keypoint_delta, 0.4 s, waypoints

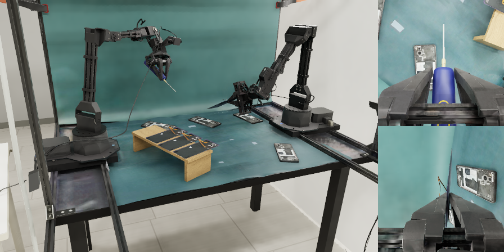R 206 420 1420, -48 39 79, 20 92 -33, 2. L -113 299 1377, 27 91 -32, -45 -17 -88, 27. Camera 553, 0 36 93, 100 -1 0

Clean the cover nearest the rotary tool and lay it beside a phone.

R544495552512534492512523491 L496493503516505527492495480
